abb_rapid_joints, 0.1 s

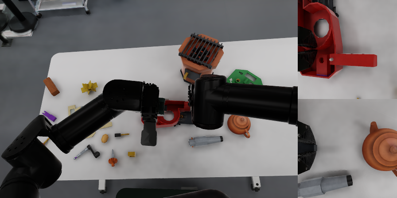R joints -84 -24 106 -92 140 -67 -36, 447 -118 21, 0 -4 -100, -100 8 0, 14. L joints -55 25 -67 -84 -57 -41 -76, 479 48 34, 26 -2 -97, 8 100 0, 3. Camera 155 -3 854, 42 9 -90, 3 -100 -9
T_ROB_R: MoveAbsJ [-84.4,-24.4,106.2,-92.1,139.7,-66.7,-36.0], vmax, fine, tool0;
T_ROB_R: g_MoveTo 13.8;
T_ROB_L: MoveAbsJ [-55.3,25.0,-67.2,-83.8,-56.5,-41.0,-75.7], vmax, fine, tool0;
T_ROB_L: g_MoveTo 3.1;

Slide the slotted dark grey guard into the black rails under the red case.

T_ROB_R: MoveAbsJ [-84.5,-23.5,106.5,-91.1,140.0,-66.3,-37.0], vmax, fine, tool0;
T_ROB_R: g_MoveTo 0.0;
T_ROB_L: g_MoveTo 0.0;
